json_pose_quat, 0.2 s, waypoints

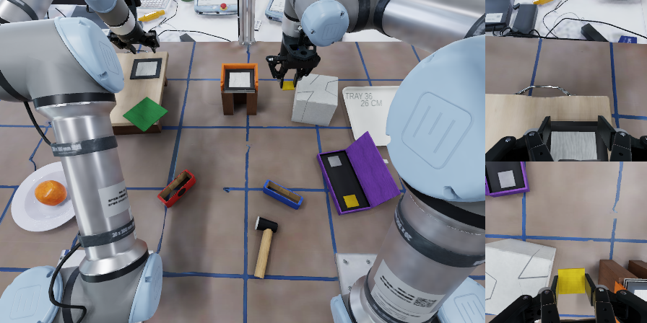R 595 -124 169, 0 0 -100, -8 100 0, 35. L 766 359 156, 47 4 -88, 8 -100 0, 62. Camera 4 -2 725, 49 2 -87, 2 -100 -1
{"right": {"position": [0.595, -0.124, 0.169], "rotation": [0.000, -0.041, 0.999, 0.000], "gripper": 0.035}, "left": {"position": [0.766, 0.359, 0.156], "rotation": [0.011, -0.970, -0.038, -0.241], "gripper": 0.062}}

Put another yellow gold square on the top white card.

{"right": {"position": [0.642, -0.035, 0.173], "rotation": [0.000, -0.020, 1.000, 0.000], "gripper": 0.000}, "left": {"rotation": [0.010, -0.970, -0.038, -0.241]}}
